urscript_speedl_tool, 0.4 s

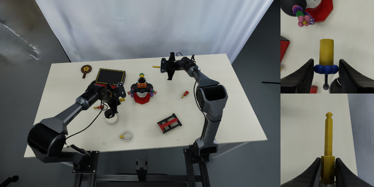R 146 775 672, -37 75 55, 9 -56 83, 18. L -132 767 429, 28 90 32, 29 24 -93, 32. Camera 934, -1 85 53, 100 1 0

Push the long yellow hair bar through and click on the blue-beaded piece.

speedl(in_tool([0.071, -0.068, -0.059, 0.00, 0.11, -0.10]), a=5) # right
rq_move(247) # right
speedl(in_tool([0.048, -0.094, 0.017, -0.15, 0.13, 0.18]), a=5) # left
rq_move(204) # left
